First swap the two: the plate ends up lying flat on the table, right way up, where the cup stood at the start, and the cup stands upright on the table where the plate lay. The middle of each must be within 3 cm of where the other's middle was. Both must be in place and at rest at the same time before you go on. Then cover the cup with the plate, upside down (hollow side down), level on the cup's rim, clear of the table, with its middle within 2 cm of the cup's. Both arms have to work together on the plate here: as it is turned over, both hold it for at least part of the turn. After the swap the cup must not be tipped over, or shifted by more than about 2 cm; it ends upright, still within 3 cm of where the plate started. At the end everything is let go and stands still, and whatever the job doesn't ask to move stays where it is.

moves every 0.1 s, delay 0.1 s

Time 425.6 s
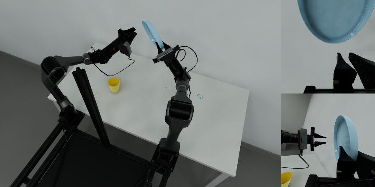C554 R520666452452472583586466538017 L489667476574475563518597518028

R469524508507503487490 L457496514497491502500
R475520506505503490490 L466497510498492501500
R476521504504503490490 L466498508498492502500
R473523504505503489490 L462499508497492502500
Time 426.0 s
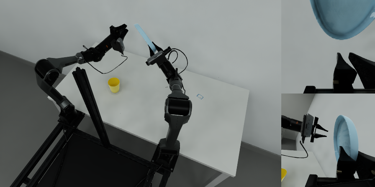C554 R511672455451472583582453532017 L478665480568477570514597518028

R469527504505503487490 L455500509497490502500
R476522502504503489490 L464500507497492501500
R476522500504503489490 L465501504497492501500
R475523499504503488490 L461502503497491501500
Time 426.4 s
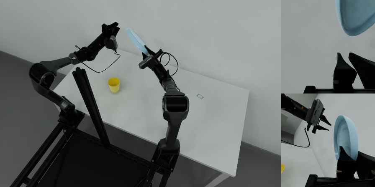C554 R502679456450474583576441527017 L466664483561479576511598518028

R471527499504503486490 L454502503497490502500
R477522499503502488490 L464502502497492501500
R478522497503502488490 L465503500497492501500
R477523496504502487490 L461505498496491501500
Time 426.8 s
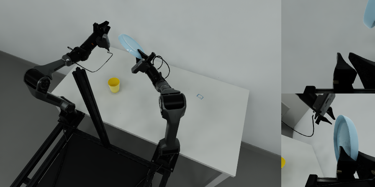C554 R493687456449478583568430523017 L453664484553481583508598517028

R474526495504503486490 L455505497496489501500
R479522495503502489490 L465504497497492501500
R480521494503501489490 L465506495497492501500
R479522493503501487490 L462508494496490501500
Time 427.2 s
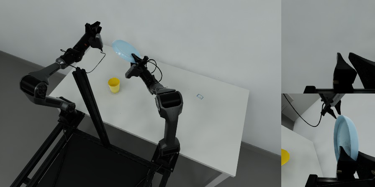C554 R485694455448482584558421518017 L441664484545484588505599516028

R477525492504502485490 L456509492496489501500
R481521492503501488490 L466508493497491501500
R482521491503501488490 L466509491497491500500
R482522490503500488490 L464511489496490501500
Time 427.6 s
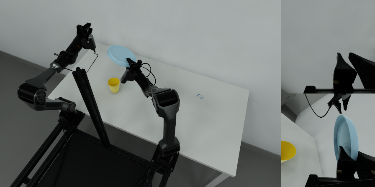C554 R478701453448487584546412515017 L429665482535486593501599514028

R480524490503501486490 L458512487496488500500
R484520491503500489490 L467510489496491500500
R483521489503500487490 L468512487496491500500
R482524487503500486490 L466514485496490500500
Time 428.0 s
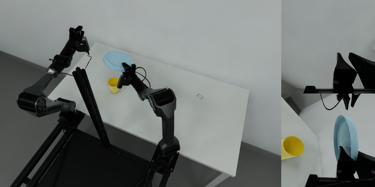C554 R472708451447492584533406512017 L417667478524489596499599512028

R483525488503500485490 L466515484496490500500
R482530487503499484490 L478512489497493500500
R484530487502499485490 L489508494497497499500
R486528488502499487490 L496506497
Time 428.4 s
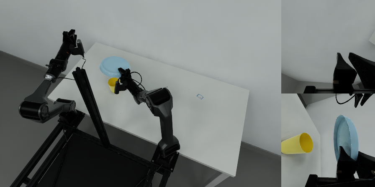C554 R466717448446499584517402510017 L408670474515492599497600509028

R492518491501499492490 L498504498
R494514493501499493490 L499503498
R495512493501499494490 L498503498
R495513493501499494490 L498503499
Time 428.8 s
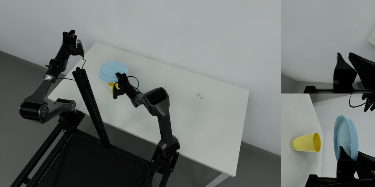C554 R463723445445504584506401509017 L408670474515493599498600508028

R495513492501499494490 L499503499
R496511493501498495490
R497509493501498496490
R497508494501499496490
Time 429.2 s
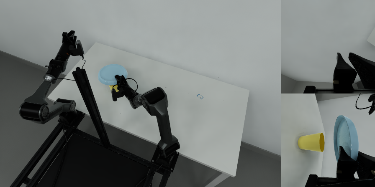C554 R462727444446507584500400509017 L408671473515493599498600507028

R496508493501499496490
R497507494501499496490
R499505495
R500503496
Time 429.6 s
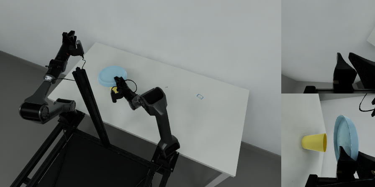C554 R461729443446509583496400509017 L408671473515493599498600507028

R500501496
R500501496
R500501496
R500500497
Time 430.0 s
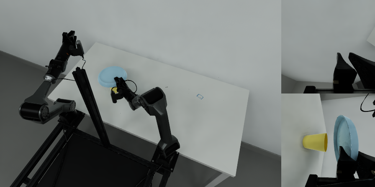C554 R461730443446510583495401509017 L408671473515493599498600507028

R499498498
R499497499
R499497500
R499497500
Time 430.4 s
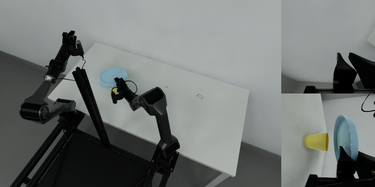C554 R461731442446511583495401509017 L408671473515493599498600507028

R499497500
hold
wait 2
R501509499499500500490
R502517499
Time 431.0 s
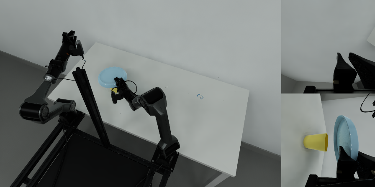C554 R461730442445510583495400509017 L408671473515493599498600507028

R502521499498500499490
R502522499
R502519499
R502515499
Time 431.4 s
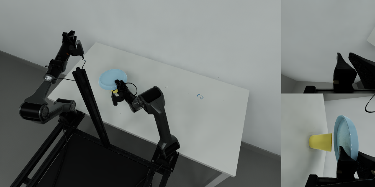C554 R461736442445511583494401509017 L408671473515493599498600507028

R502513499498500500490
R502510499
R502510499
R502511499
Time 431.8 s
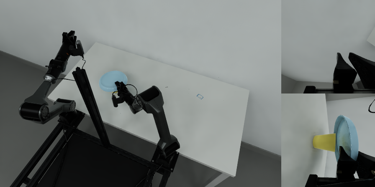C554 R461739441445512583494401510017 L408671473515493599498600507028

R502512500
R502511500
R502508500
R501505500
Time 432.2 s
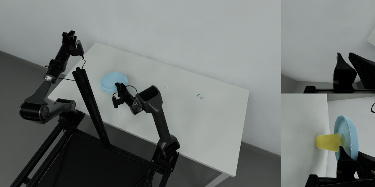C554 R461742441445512582493401510017 L408671473515493599498600507028

R502504500
R502503500
R502503501
R502504500
R502504500
R501502501
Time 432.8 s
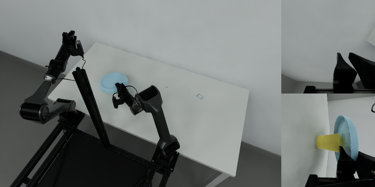C554 R461742441445512582494401511017 L408671473515493599498600507028

R501501501
hold
hold
R500500501500500499523
R499500501500500500523
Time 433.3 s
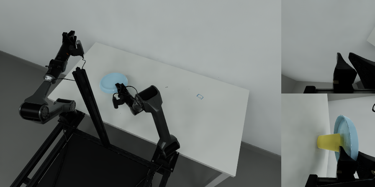C554 R462743441445513582494401511019 L408671473515493599498600507028

R499500502500500500540
R499500502500500500525
R498500503500500499535
R498500503500500499525
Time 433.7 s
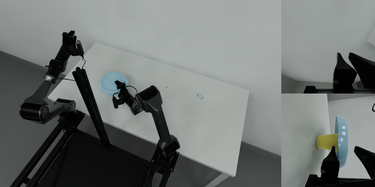C554 R461742441445512583494401511067 L408671473515493599498600507028

R498501502499500499526
R499503502499500499516
R506502491498500498508
R512501482496500497500
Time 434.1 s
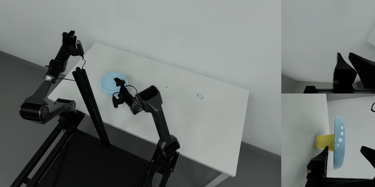C554 R461742442445511583495401510099 L408671473515493599498600507028

R513501480496500497500
R513500481497500497500
R511501483497500498500
R510501485497500498500
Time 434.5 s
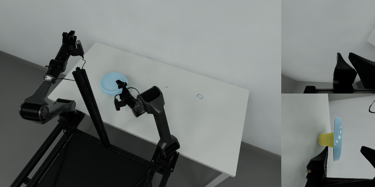C554 R465742436445515582492401513099 L408671473515493599498600507028

R508499487
R507499489
R506499490499500499500
R506499491
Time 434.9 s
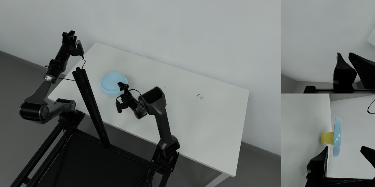C554 R468741432445518582491402515099 L408671473515493599498600507028

R506499491499500499500
R505499491
R504499494
R502500496
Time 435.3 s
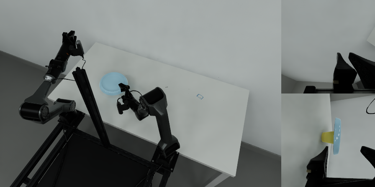C554 R469741430445518582491402516099 L408671473515493599498600507028

R501500498
R501500498
R501500498
R501500498
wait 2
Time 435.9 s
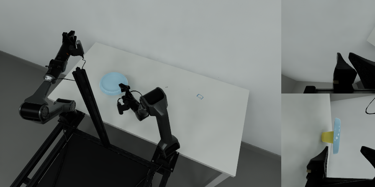C554 R470741429445518582491402516099 L408671473515493599498600507028

hold
hold
hold
hold
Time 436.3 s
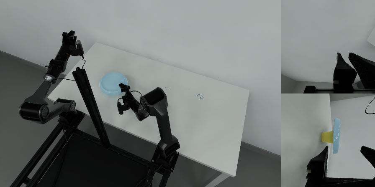C554 R470741429445518582491402516099 L408671473515493599498600507028

hold
hold
hold
hold
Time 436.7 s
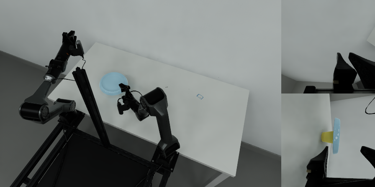C554 R470741429445518582491402516099 L408671473515493599498600507028

hold
hold
hold
hold
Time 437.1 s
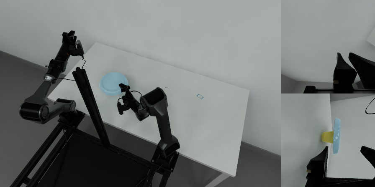C554 R470741429445518582491402516099 L408671473515493599498600507028

done
